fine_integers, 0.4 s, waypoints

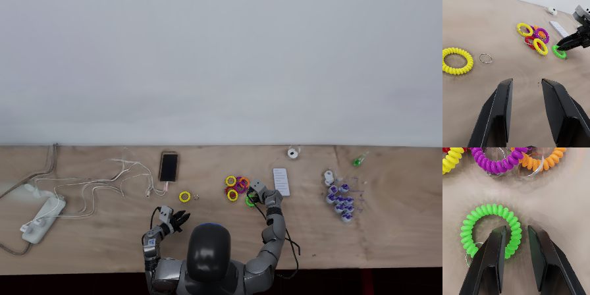R 378 -168 13, 31 39 -86, 76 -65 -2, 20. L 249 136 96, 71 -62 -33, -46 -76 45, 27. Camera -92 -14 1211, 52 2 -85, 6 -100 2
37818,-16779,1280,-25674,-11748,-6793,2002,24904,13595,9594,21158,-2343,12402,2715

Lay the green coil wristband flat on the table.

37713,-16594,812,-25798,-11871,-6608,0,26159,9667,10594,19409,-2229,9905,1390
